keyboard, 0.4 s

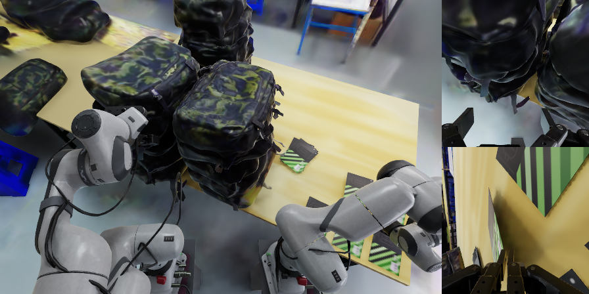R 751 1187 368, -10 57 82, 3 82 -57, 7. L -293 730 473, 3 90 44, 100 -3 -1, 88. Camera 1250, -1 85 53, 100 1 0

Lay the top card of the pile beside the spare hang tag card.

R> f12 s3 x7
